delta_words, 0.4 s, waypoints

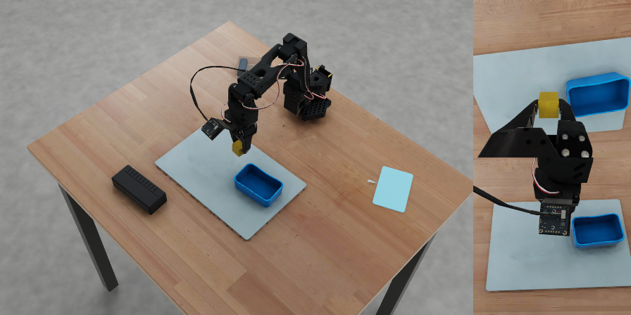R 5 954 774, -2 100 -3, 64 0 -77, 23. Camera 1027, -1 79 62, 100 1 0

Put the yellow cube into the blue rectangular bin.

R right 23 down 2 near 44 ccw 6 close 23
